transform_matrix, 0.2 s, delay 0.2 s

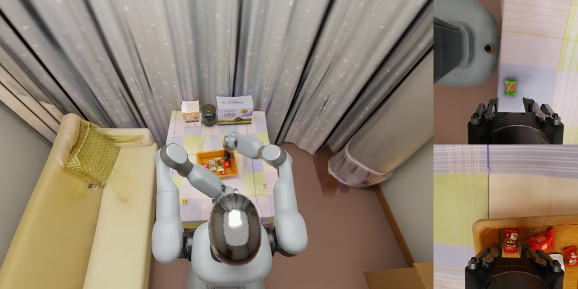R 630 -38 19, 12 15 -98, -99 0 -12, 29. L 242 -59 63, 1 -15 -99, 100 7 0, 46. Camera -125 44 1415, 53 -2 -85, -5 -100 -1
right matrix: 0.023 -0.992 0.123 0.630 -0.989 -0.005 0.149 -0.038 -0.147 -0.125 -0.981 0.019; gripper: 0.029
left matrix: -0.074 0.997 0.009 0.242 0.987 0.075 -0.145 -0.059 -0.146 -0.002 -0.989 0.063; gripper: 0.046

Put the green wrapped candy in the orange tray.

right matrix: 0.056 -0.991 0.120 0.632 -0.990 -0.039 0.139 -0.053 -0.133 -0.127 -0.983 0.102; gripper: 0.047
left matrix: -0.044 0.999 0.009 0.243 0.988 0.045 -0.150 -0.057 -0.150 0.003 -0.989 0.022
